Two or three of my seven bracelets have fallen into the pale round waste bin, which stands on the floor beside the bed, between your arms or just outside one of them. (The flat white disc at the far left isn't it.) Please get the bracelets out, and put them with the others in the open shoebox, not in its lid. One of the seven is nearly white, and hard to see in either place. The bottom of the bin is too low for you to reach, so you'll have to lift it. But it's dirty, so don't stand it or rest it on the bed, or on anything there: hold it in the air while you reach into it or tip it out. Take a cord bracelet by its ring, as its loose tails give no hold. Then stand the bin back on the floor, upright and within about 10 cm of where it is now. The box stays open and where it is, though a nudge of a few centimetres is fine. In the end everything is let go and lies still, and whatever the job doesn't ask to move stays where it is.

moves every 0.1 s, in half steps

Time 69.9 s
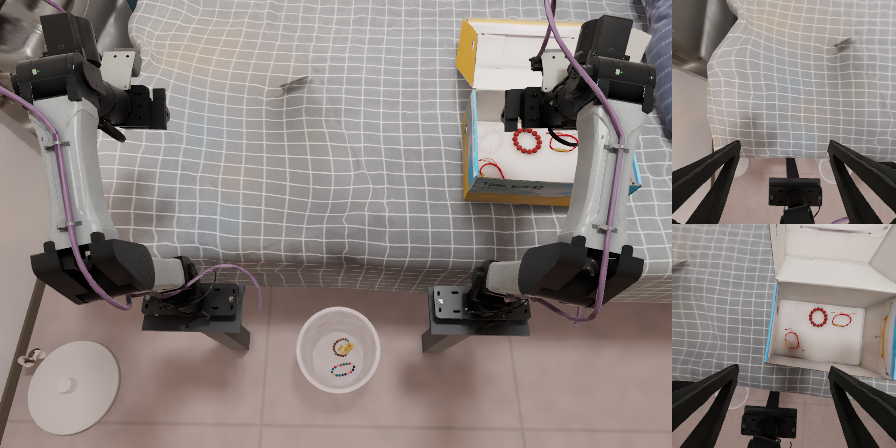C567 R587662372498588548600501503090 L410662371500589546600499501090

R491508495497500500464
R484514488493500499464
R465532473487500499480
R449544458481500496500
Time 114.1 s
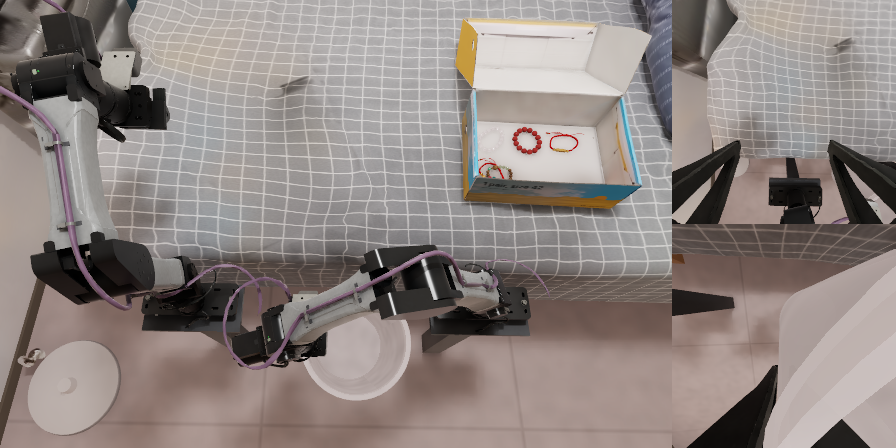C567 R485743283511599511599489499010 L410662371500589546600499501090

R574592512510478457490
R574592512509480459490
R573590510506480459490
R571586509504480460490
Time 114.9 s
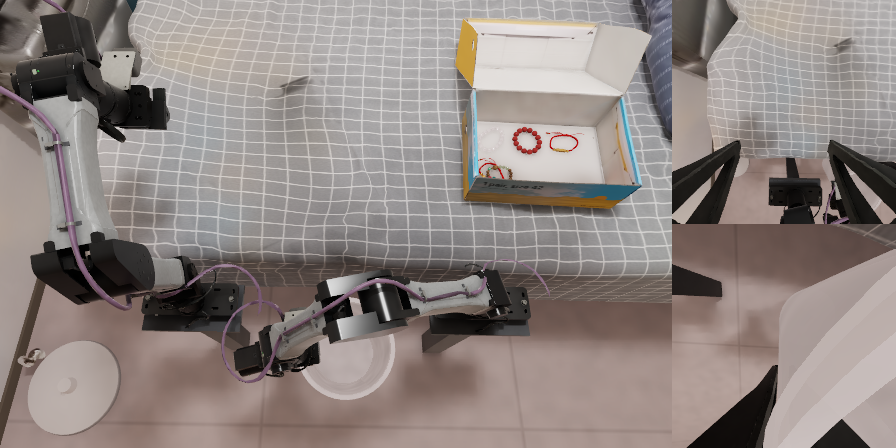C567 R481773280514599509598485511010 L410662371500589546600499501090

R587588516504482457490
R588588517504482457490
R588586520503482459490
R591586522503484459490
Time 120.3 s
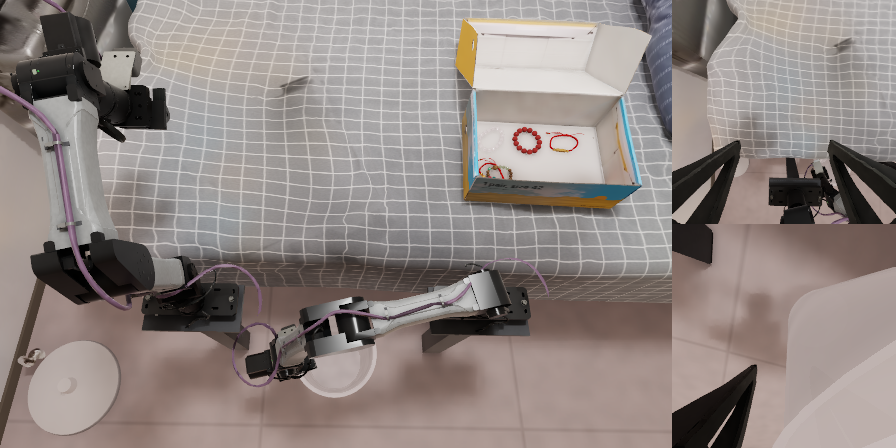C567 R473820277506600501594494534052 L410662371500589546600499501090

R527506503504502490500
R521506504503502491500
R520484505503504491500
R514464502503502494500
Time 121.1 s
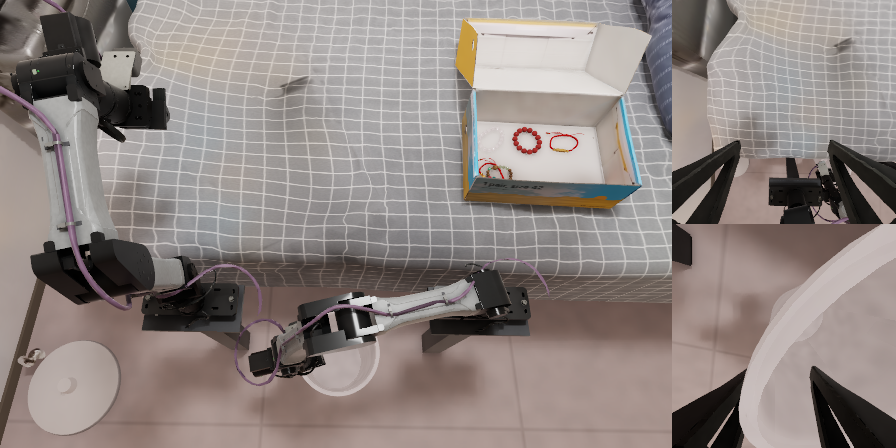C567 R479809279513599504594486532053 L410662371500589546600499501090

R450350483496502510500
R464374488497500506500
R483422492
R491454495
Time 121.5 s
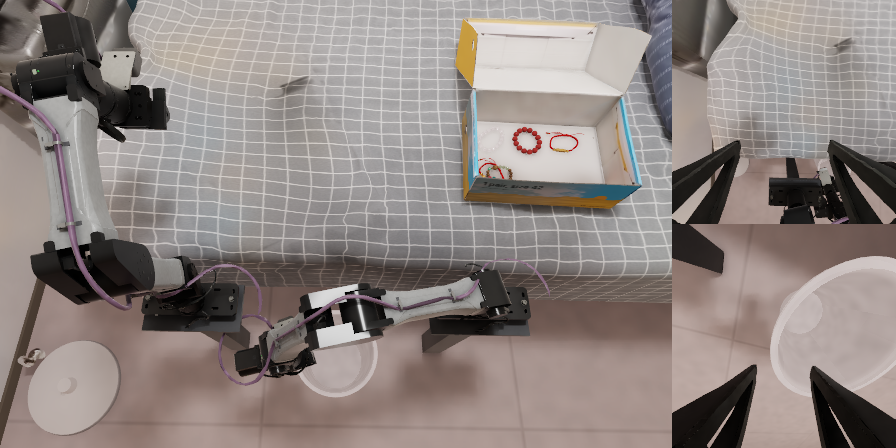C567 R475794278512599503594488532053 L410662371500589546600499501090

R490470493
R480470492497500506500
R474470490497500509500
R471470490496500510500
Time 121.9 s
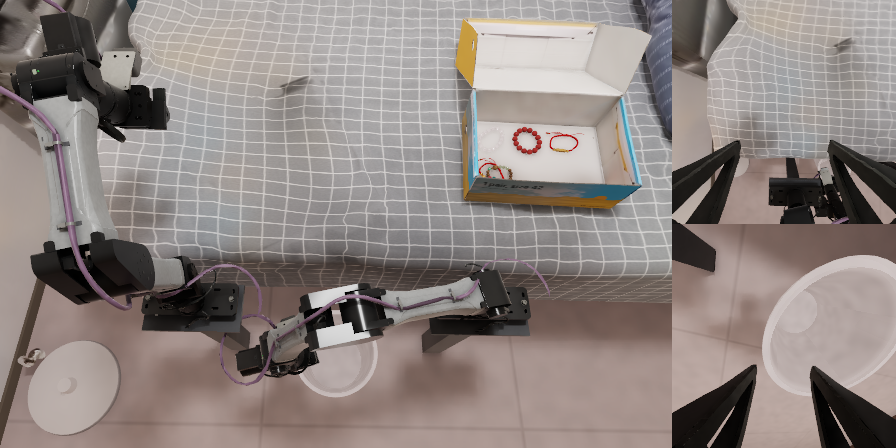C567 R477794279514599504594485532053 L410662371500589546600499501090

R471470490496500510500
R474474490497500509500
R481482494497500506500
R493496496
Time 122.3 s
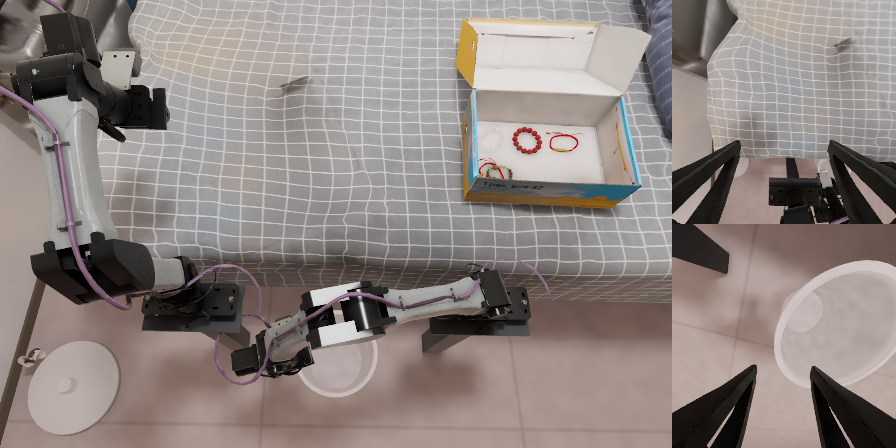C567 R474790278511599503594489532053 L410662371500589546600499501090

hold
R500504500
hold
hold
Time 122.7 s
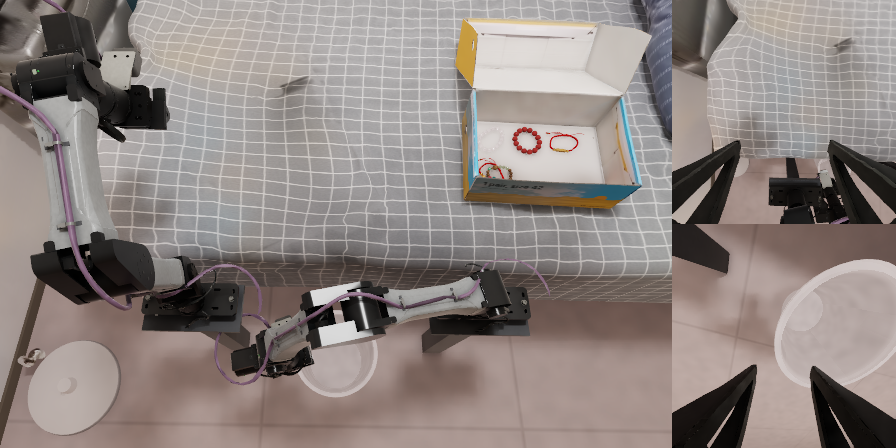C567 R474790278511599502594489532053 L410662371500589546600499501090

hold
hold
hold
hold
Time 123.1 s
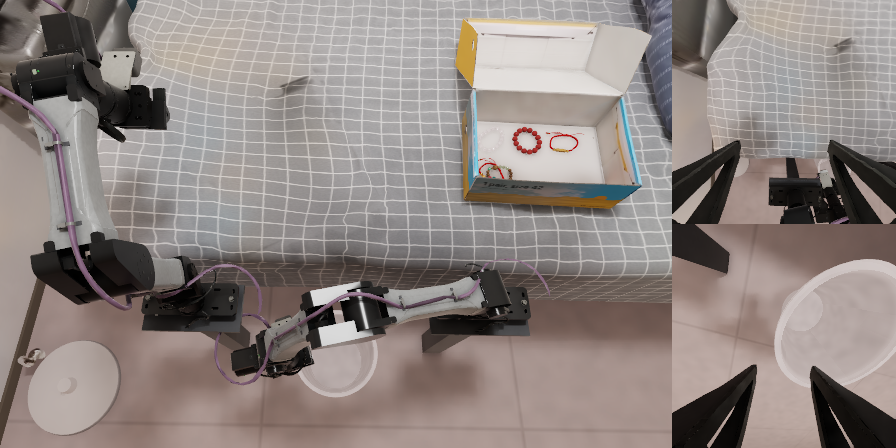C567 R474790278511599502594489532053 L410662371500589546600499501090

hold
hold
hold
hold
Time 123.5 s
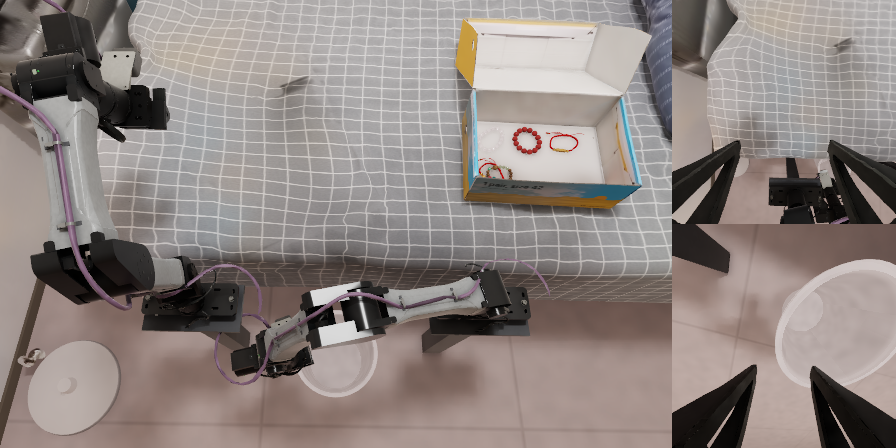C567 R473790278510599502594490532053 L410662371500589546600499501090

done
